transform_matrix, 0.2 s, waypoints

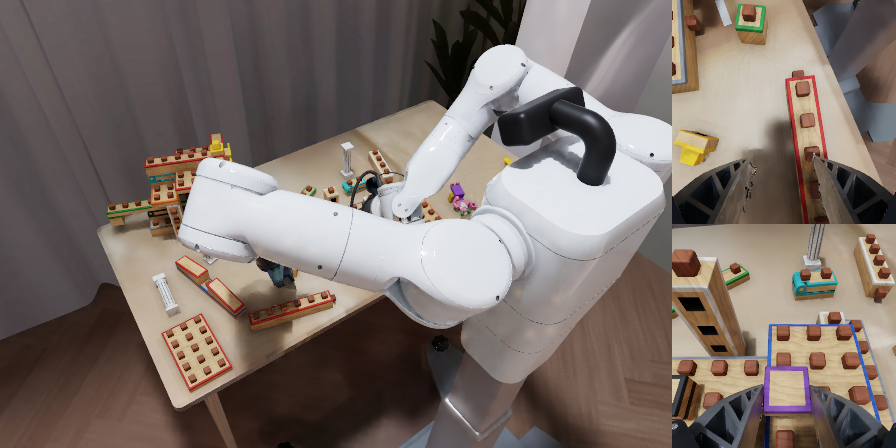R 448 -32 83, 68 -17 -72, -24 -97 0, 31. L 378 233 91, -14 -32 -94, -93 37 2, 43. Camera -238 542 957, 57 -40 -71, -58 -82 0
right matrix: 0.695 -0.242 0.677 0.448 -0.171 -0.970 -0.171 -0.032 0.699 0.003 -0.716 0.083; gripper: 0.031
left matrix: -0.346 -0.927 -0.143 0.378 -0.872 0.374 -0.316 0.233 0.346 0.015 -0.938 0.091; gripper: 0.043

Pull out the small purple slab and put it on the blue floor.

right matrix: 0.690 -0.238 0.683 0.450 -0.166 -0.971 -0.171 -0.032 0.704 0.004 -0.710 0.084; gripper: 0.000
left matrix: -0.413 -0.891 -0.189 0.411 -0.824 0.453 -0.340 0.225 0.389 0.015 -0.921 0.103; gripper: 0.044
